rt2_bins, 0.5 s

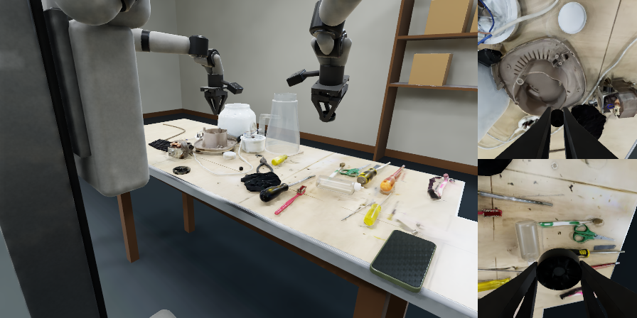R 479 -207 205, 29 12 -95, 94 17 30, 41. L 475 231 160, 2 1 -100, -99 -12 -2, 12. Camera -205 -538 337, 68 65 -34, 69 -72 0

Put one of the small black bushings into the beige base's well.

0 128 128 128 128 128 128 169 143 159 108 127 129 159 255
